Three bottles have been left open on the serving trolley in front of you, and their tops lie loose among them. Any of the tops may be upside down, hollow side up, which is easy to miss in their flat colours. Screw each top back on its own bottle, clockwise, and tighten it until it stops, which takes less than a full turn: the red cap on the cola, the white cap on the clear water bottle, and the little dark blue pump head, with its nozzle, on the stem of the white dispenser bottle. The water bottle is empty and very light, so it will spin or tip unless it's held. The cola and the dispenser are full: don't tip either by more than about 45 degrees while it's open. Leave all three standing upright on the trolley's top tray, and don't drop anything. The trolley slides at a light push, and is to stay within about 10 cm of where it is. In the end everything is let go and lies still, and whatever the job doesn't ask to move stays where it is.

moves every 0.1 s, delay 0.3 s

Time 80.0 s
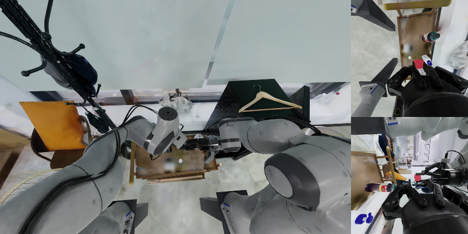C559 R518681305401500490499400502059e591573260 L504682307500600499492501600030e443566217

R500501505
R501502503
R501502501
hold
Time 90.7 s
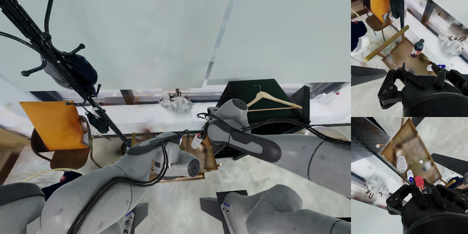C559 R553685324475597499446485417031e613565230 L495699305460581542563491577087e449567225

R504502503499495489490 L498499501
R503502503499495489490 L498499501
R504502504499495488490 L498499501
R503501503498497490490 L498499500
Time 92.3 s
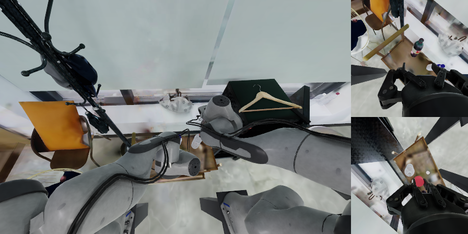C559 R557687327500600500456500410031e607565235 L496700305460582542563491577087e449567226

hold
L500500499e500500499
L502503497e501500502
L505508494499500500500e502501508
L507515490498500501500e505503515
L510524485496501501500e509505523
L512533480495501503500e515509530
L512541478495501504500e522512535
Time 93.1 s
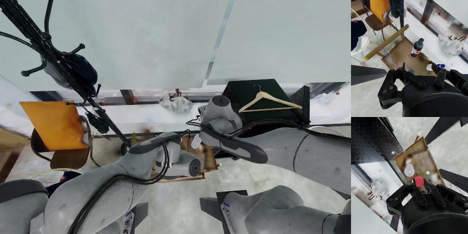C559 R557687327500600500456500410031e607565235 L496700304460581542563491577087e449567227

L510547478495501506500e531516538
L507552479496501509500e540521537
L503555481498502512500e549525534
L498556484500502514500e556530528
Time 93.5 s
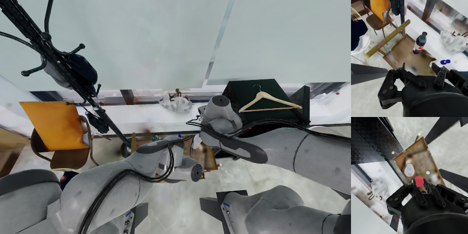C559 R557687327500600500456500410031e607565235 L498707299459582541565495576087e452569231

L493555489503503516500e563534519
L489551495507504517500e567537509
L486545503511506518500e568539498
L486537511514507518500e568541487
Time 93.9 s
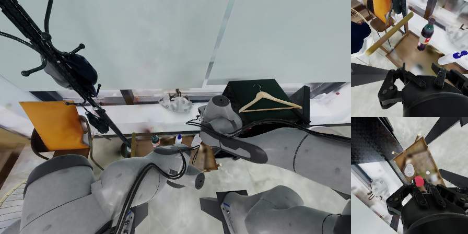C559 R557687327500600500456500410031e607565235 L498720292452578540567503574087e462574238

L487528519517508518500e565542477
L490518526520509517500e561542468
L495508532522510515500e555541462
L500500534522511513500e548540458
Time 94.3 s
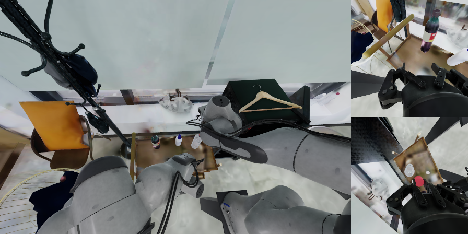C559 R557687327500600500456500410031e607565235 L493732290443565550571509570087e478583238

L505493535522511511500e540537456
L508488533521511509500e533533458
L510485530519510507500e526529462
L510486525515508505500e520524468
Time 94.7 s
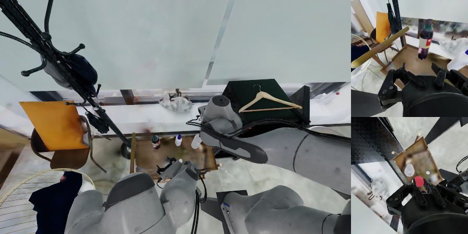C559 R557687327500600500456500410031e607565235 L491734297440546566576507565087e492592230

L508489519511506504500e514519476
L505493514507503503500e510514484
L503496511505502502500
L501498509503501501500
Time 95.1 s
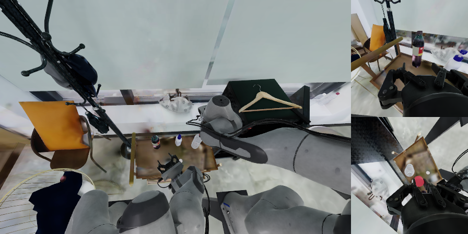C559 R557687327500600500456500410031e607565235 L493730304444531577581502558087e499598220

L500498507503501501500
L500498506
L500499506
L501499505
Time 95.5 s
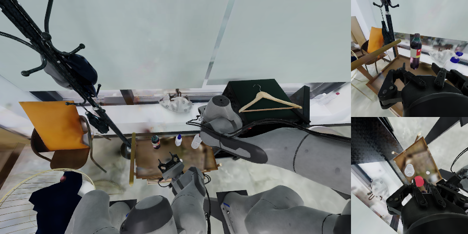C559 R557687327500600500456500410031e607565235 L494729305445528579582501557087e500600218

L501500503
hold
hold
hold
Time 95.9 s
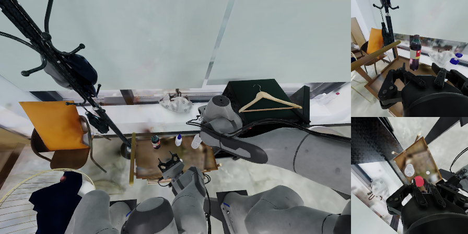C559 R557687327500600500456500410031e607565235 L494729307445526580583500556087e501601217

hold
hold
hold
hold
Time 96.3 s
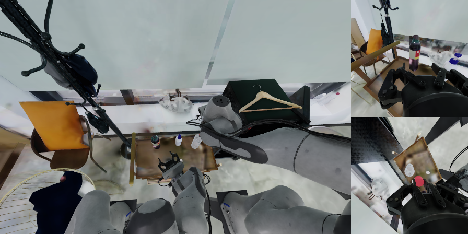C559 R557687327500600500456500410031e607565235 L494729307446525580583500556087e502602216

R488500501500494500490 L495503506
R476501502500488500490 L490506512
R462501503500481500490 L487508518
R451502505500477500490 L483511520
R455504507499481500490 L485512516498498499500
R453507509499480500490 L485512515497498499500
R451508510498479500490 L486512516497499499500
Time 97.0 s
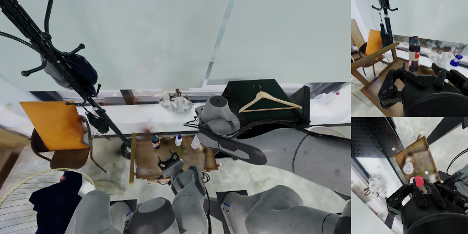C559 R552686326500600501466501406031e606566235 L492728310446524581583500556087e502603217

R457508510498482500490 L490511514
R453508509498481500490 L492510509
R450508509498479500490 L496509504
R455507508497482500490 L498507501
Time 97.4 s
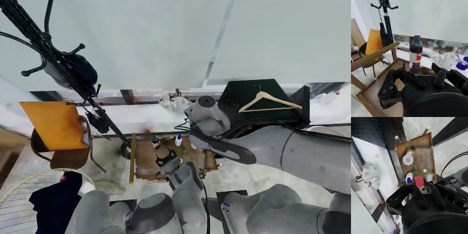C559 R540685327500600502486502401031e602566239 L488730315445524580582500557087e503604220

R452507507497481500490 L500506501
R450507507497479500490 L500506501
R456507506497482500490 L500506501
R453507505497481500490 L499505501
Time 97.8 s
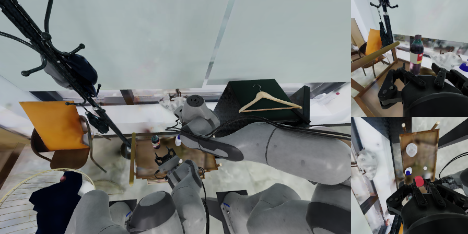C559 R529686328500600503506503400031e596567244 L487731317445525580582501557087e503605221

R450508505496479499490 L499504501
R456507504496482499490 L499503501
R452508505497481499490
R450508506497479499490
